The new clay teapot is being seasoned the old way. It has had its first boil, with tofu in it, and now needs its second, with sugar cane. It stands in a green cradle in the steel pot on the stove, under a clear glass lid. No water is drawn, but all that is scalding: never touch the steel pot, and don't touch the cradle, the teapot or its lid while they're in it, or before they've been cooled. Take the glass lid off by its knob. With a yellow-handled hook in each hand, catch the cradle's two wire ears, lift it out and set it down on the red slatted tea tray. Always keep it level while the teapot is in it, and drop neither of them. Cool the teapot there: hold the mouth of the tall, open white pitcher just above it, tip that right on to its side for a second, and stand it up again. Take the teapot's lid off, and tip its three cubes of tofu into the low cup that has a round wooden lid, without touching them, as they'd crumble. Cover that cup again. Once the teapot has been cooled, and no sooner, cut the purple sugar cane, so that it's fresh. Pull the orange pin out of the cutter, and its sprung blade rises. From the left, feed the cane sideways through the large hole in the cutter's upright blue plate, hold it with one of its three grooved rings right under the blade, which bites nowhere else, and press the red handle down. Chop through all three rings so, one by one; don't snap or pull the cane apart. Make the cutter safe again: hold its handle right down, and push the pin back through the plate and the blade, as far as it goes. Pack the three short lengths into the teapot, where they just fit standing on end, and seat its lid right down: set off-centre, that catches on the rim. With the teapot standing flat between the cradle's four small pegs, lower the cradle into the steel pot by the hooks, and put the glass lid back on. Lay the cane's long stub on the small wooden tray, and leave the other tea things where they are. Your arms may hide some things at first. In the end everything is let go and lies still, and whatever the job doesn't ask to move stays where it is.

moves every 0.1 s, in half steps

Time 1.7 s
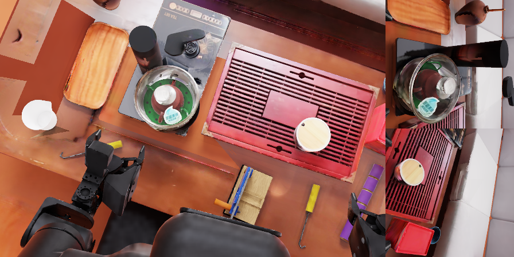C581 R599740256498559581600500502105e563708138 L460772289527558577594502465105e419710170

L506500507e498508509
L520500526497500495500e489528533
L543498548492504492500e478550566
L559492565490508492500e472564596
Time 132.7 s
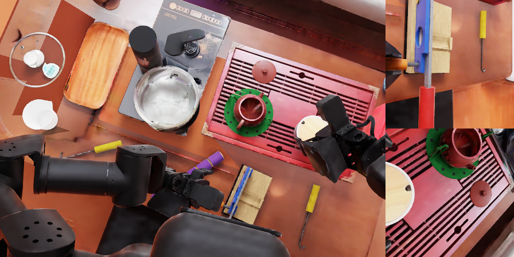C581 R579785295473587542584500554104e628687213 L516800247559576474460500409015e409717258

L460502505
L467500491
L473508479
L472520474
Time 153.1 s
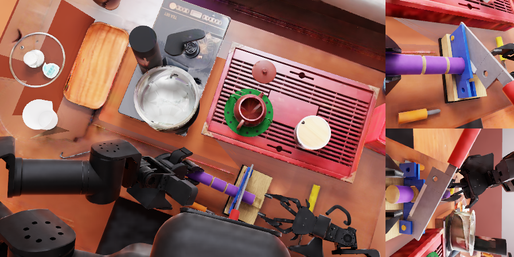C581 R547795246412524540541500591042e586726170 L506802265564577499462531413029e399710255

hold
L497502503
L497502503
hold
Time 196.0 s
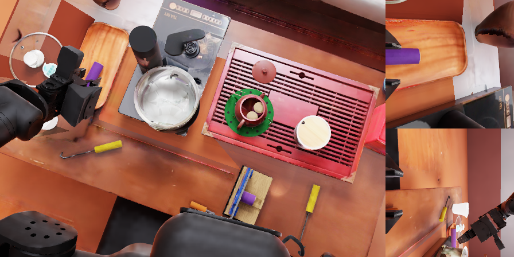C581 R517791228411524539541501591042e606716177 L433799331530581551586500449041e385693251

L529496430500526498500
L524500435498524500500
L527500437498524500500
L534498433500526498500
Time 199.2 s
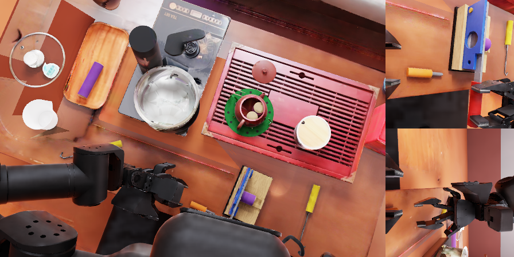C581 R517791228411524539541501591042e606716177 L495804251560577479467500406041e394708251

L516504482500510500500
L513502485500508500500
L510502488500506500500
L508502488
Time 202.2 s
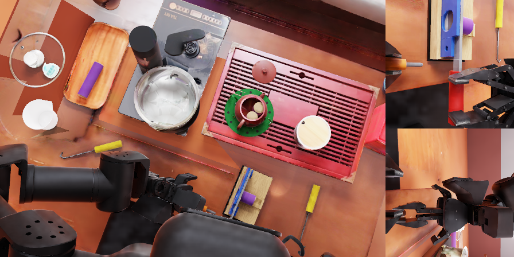C581 R517791228411524539541501591042e606716177 L507805244558577473459499409015e403715253

L528460533
L531468528
L528476516
L521488503
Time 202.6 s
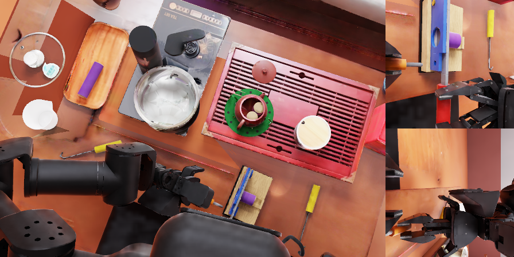C581 R517791228411524539541501591042e606716177 L512801248558577474459500409015e405715256

L518494498500500500490
L516496497
L516494497
L510496498
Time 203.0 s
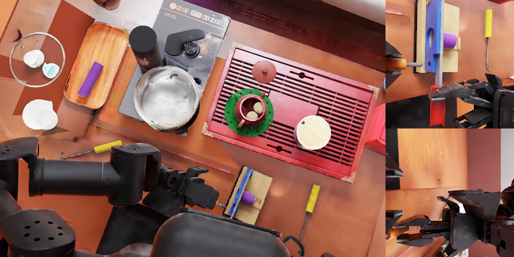C581 R517791228411524539541501591042e606716177 L514800247558577473459499409015e407717256

L506496501
L504498501
L504498501
L504496501
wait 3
L505500497
L511500493500498500490
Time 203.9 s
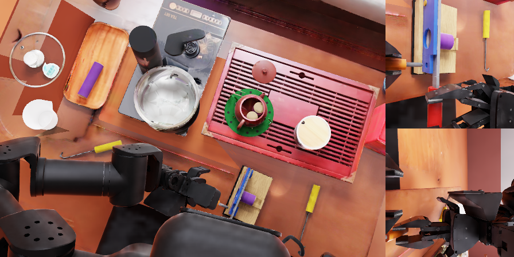C581 R517791228411524539541501591042e606716177 L515800248558577474459500409015e408717256

L514500491
L518500488
L520500487
L523498485
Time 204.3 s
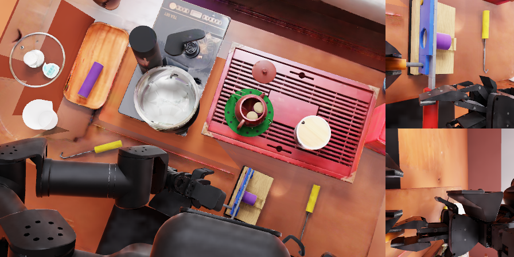C581 R517791228411524539541501591042e606716177 L519800246558577474460500408015e410719256

L524498487
L509500494
L507500494
L511500493
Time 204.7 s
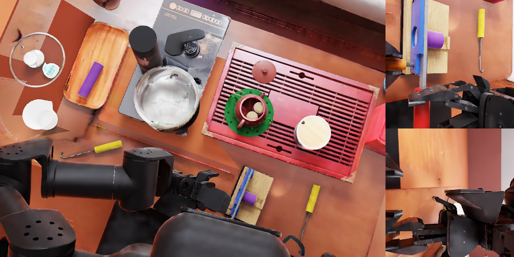C581 R517791228411524539541501591042e606716177 L521800245558577474460500408015e412720256

L512500491
L512500491
L511500493
L505500495
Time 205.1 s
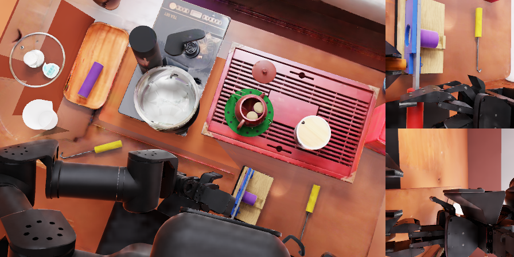C581 R517791228411524539541501591042e606716177 L523800244558577474460500408015e414721256

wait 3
L503500497
L507500496
L505500497
L503500497
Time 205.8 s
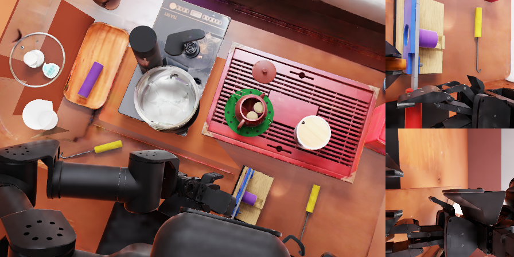C581 R517791228411524540541501591042e606716177 L524800244558577474460500408015e414721256

L503500497
L503500497
L503500497
L505500497
L505498497
L503498497
L503500497
hold
L503500497
L503500497
L503500497
L503498497500500500525
L503498497500500500525
L502500498500500500520
L498502498500500500506
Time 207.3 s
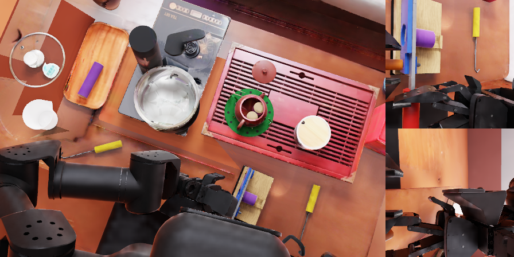C581 R517791228411524540541501591042e606716177 L525799243558577474460500408038e415722256

L498502500
hold
hold
L490466502
L485430505
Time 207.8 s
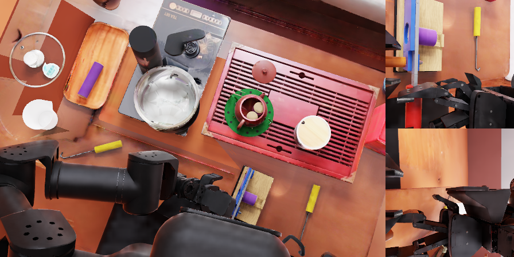C581 R517791228411524539541501591042e606716177 L522796243558577474460499408039e413720256

L490408510
L490408512
L495444507
L503478503
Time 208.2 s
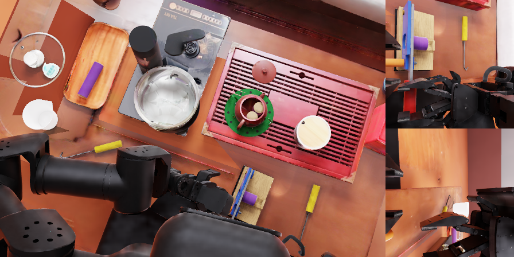C581 R517791228411524539541501591042e606716177 L521783245558577474460500408039e408716258

hold
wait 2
L482512512501496506500e493492506
L428546543502488520500e472468514
L354582582502476536500e448438522
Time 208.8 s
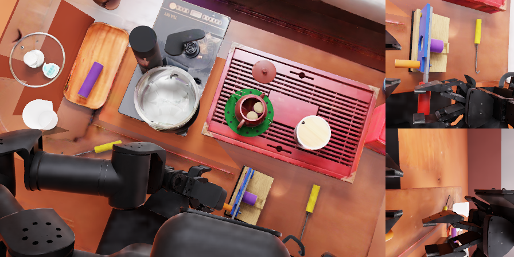C581 R517791228411524539541501591042e606716177 L511788250553582478466496406039e405711260

L287596619505462550500e429412520
L244582637508450556500e424398509
L226552633508442554500e427396494
L242522611509442547500e436406479
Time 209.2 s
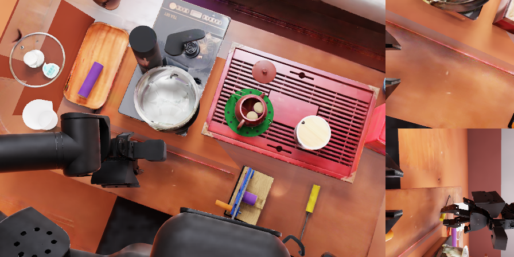C581 R517791228411524539541501591042e606716177 L459802276523597496505495400039e390692261

L290502578510450537500e451428474
L370496541507468521500e471458480
L448498514502488508500e490484492
L492500502
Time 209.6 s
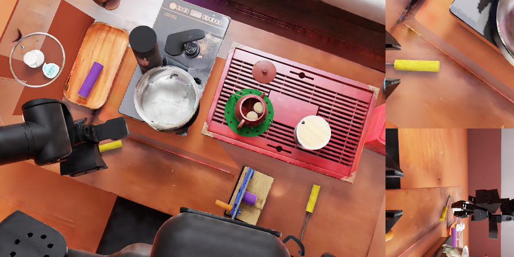C581 R517791228411524539541501591042e606716177 L436802284510599503524500403039e384684257

hold
hold
hold
R499500504e498500500
R499498515502498500500e493504497
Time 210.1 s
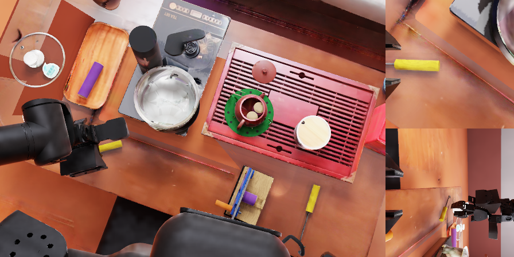C581 R517791228411524539540501592042e605717176 L436802284510599503524500403039e384684257

R501496533504496501500e487510495
R507492552506498501500e478516493
R516490564507500503500e473518488
R525488568507500503500e466520485
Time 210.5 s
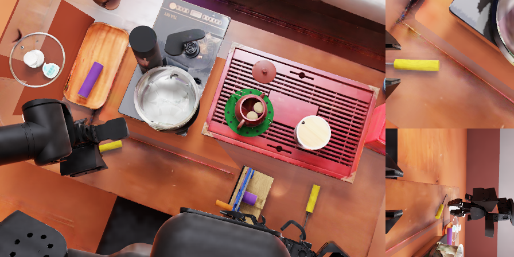C581 R518790235409522536536498593042e602719175 L436802284510599503524500403039e384684257

R538488569506502501500e463518482
R553490564504506499500e462516478
R567492551502506500500e462514476
R578494536500506498500e462512476
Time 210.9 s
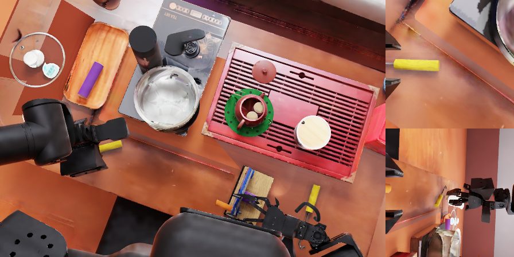C581 R526788246409521535535496594042e594723171 L436802284510599503524500403039e384684257

R583496524498508498500e463508473
R582498510496510499500e466506475
R577500497495508497500e470504476
R568500491496508499500e475502479
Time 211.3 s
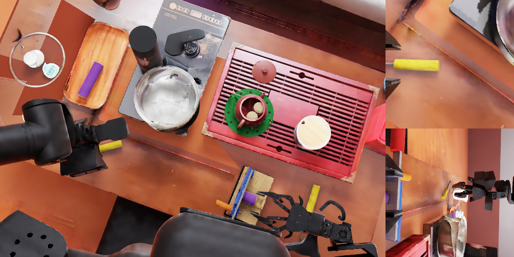C581 R543788247410524537537499593042e587724166 L436802284510599503524500403039e384684257

R553500490496508499500e480502484
R533500493e487500489
R516498498e495500495
R504498501
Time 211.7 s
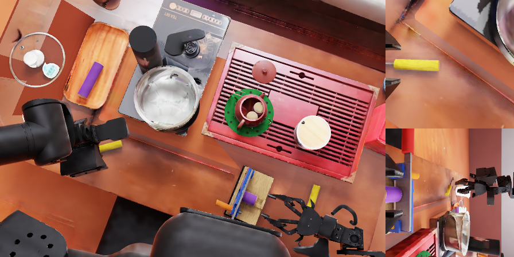C581 R548788245411525538540501592042e585724165 L436802284510599503524500403039e384684257

hold
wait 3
R499506504e497504507
R490528508e493516524
R477550515e486526546
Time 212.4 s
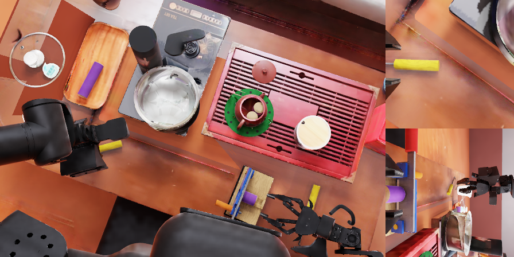C581 R548791246411525539540500592042e584725166 L436802284510599503524500403039e384684257

R465558518e482530557
R465550518e484528557
R476532513e491518541
R490514508e497508523
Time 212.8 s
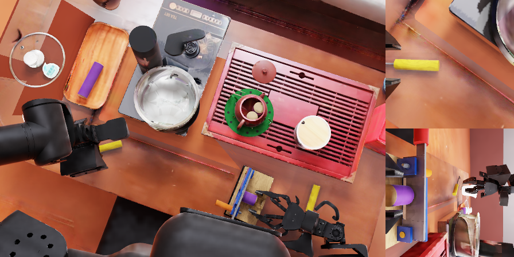C581 R542801248411525539540500592042e581730176 L436802284510599503524500403039e384684257

R497504505
hold
hold
hold
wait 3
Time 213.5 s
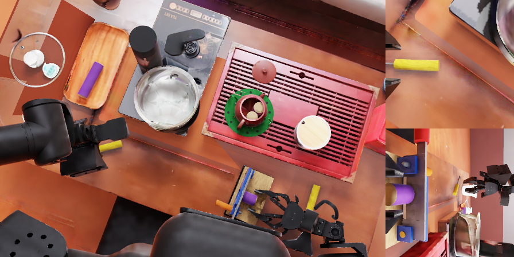C581 R541801248411525539540500592042e581731176 L436802284510599503524500403039e384684257

R500498500500500500478
R500498500500500500478
R500500500500500500485
R500500500500500500492
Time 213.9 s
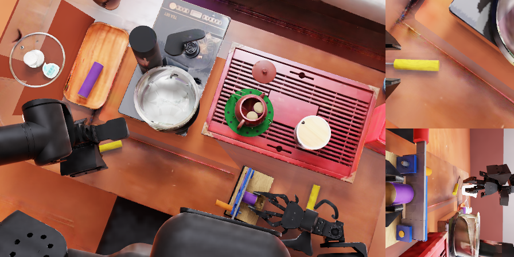C581 R541801249411525539540500592029e581731176 L436802284510599503524500403039e384684257

R500500500500500500492
R500500500500500500492
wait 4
R510494508502496498490e511498504
R538478531508490488490e538490512
R571454560515480476490e572476521
R588428581519472467490e601460529
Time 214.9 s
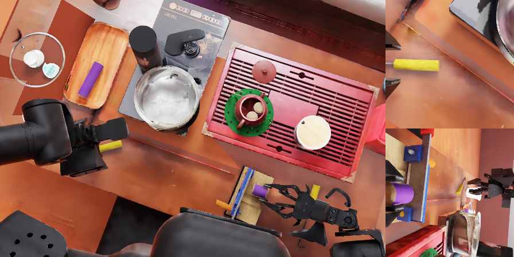C581 R551795256411533532531491595029e591727179 L436802284510599503524500403039e384684257

R589406587522468460490e614442534
R577392579521466456490e614428534
R561390562519466457490e604418532
R543400544516470462490e586420528
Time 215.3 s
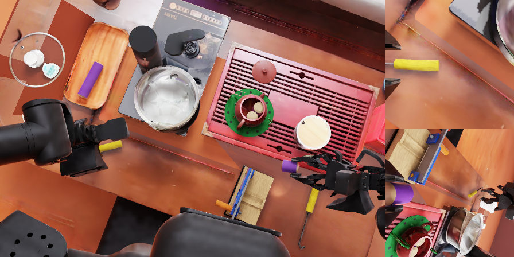C581 R566776270419555518504474597029e611714185 L436802284510599503524500403039e384684257

R526422525512476471490e564432521
R511452512508486482490e538454512
R503480503503494493490e515480505
R500496498
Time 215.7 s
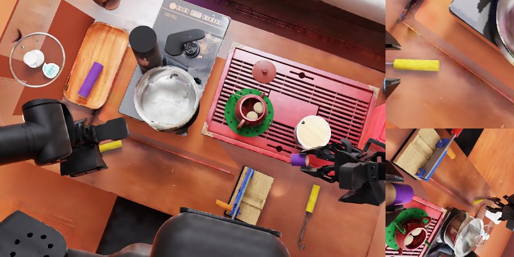C581 R568767272424563514492470595029e619705188 L436802284510599503524500403039e384684257

hold
hold
hold
R497502503500498498490e501500504
R482508504501494496490e497508513
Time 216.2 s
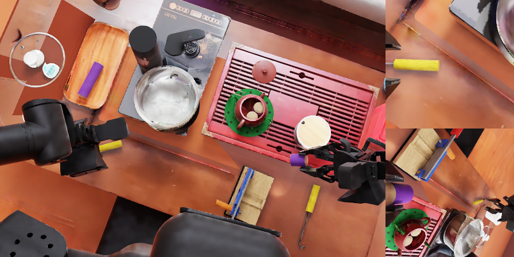C581 R568768272424564513491471595029e619706189 L436802284510599503524500403039e384684257

R465518508502486491490e491516525
R444524515501478487490e485526542
R431528523504472483490e481528560
R421526532508466480490e477528573
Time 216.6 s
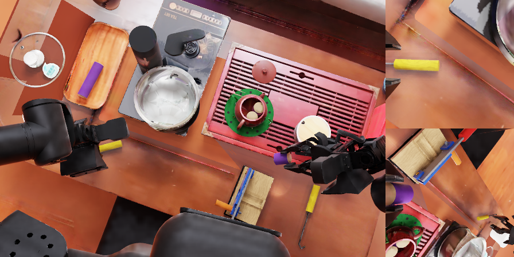C581 R557774274431573501472472592029e616710198 L436802284510599503524500403039e384684257

R418522537511462475490e474522588
R420518546515460468490e473514598
R428512555520456461490e471504607
R436500563523454458490e468492614
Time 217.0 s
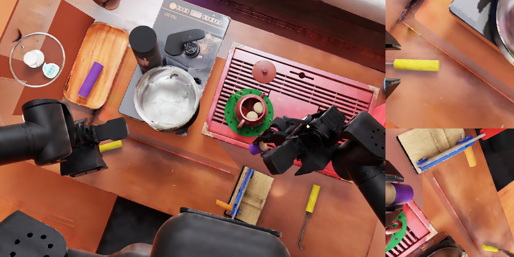C581 R545779281450586493444474579029e611713214 L436802284510599503524500403039e384684257

R450492571527456455490e468480614
R466486577532460452490e469468607
R479478581534464451490e469460599
R487468579533468454490e471454589
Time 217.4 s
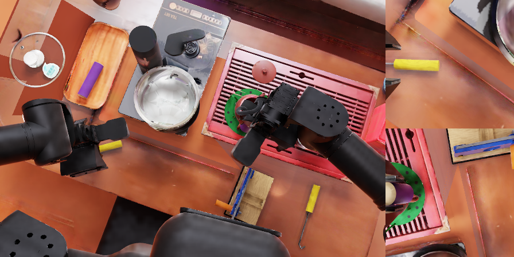C581 R538777298487599505416487552029e604707237 L436802284510599503524500403039e384684257

R494462573532472458490e474454576
R500464564527478465490e479456560
R500470547521484475490e483464543
R501480531513490485490e490478527
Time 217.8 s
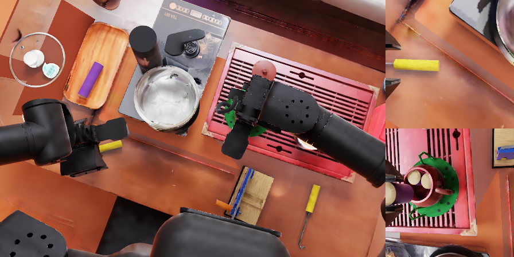C581 R538771309507598521408499539029e600700248 L436802284510599503524500403039e384684257

R501490512505496493490e494490512
R499496504
hold
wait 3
R500516500e498506498
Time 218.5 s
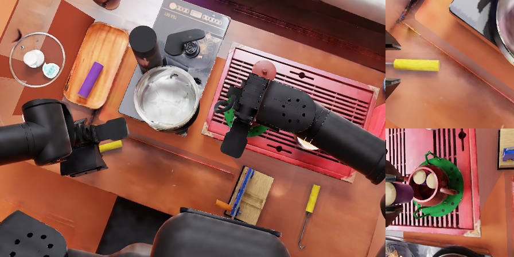C581 R538771310509597522407500537029e599699249 L436802284510599503524500403039e384684257

R500546500e491514496
R502554498e489518496
R503534493e495512495
R499510496
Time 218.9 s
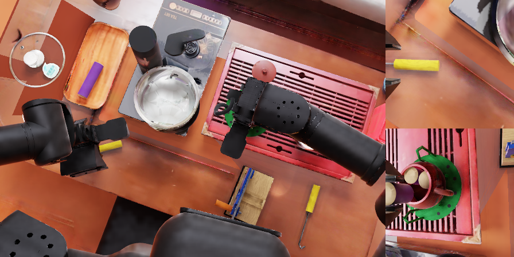C581 R538778310510597522407501538029e598701249 L436802284510599503524500403039e384684257

hold
hold
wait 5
R500508500
R500516500
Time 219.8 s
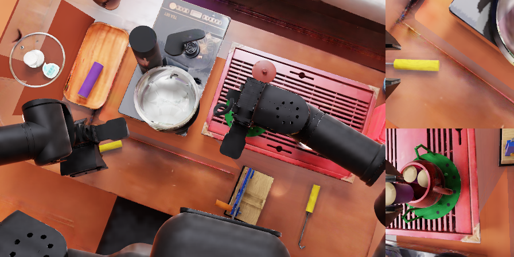C581 R538778310509597522407500537029e597701249 L436802284510599503524500403039e384684257

R500522500
R502522498
R501520496
R502512498
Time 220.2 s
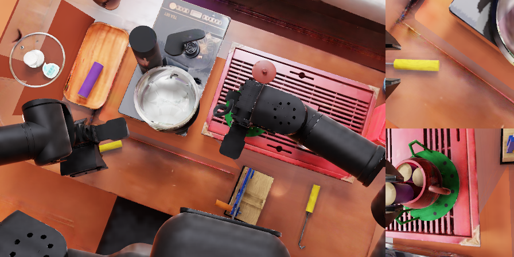C581 R538782310509597522407500538029e596703248 L436802284510599503524500403039e384684257

R500510498
R502512498
R502514498
R502514498
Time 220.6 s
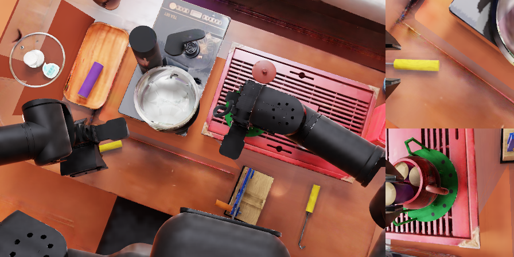C581 R538784311509597522407500538029e596703248 L436802284510599503524500403039e384684257

R502512498
R501508496
R502504498
hold
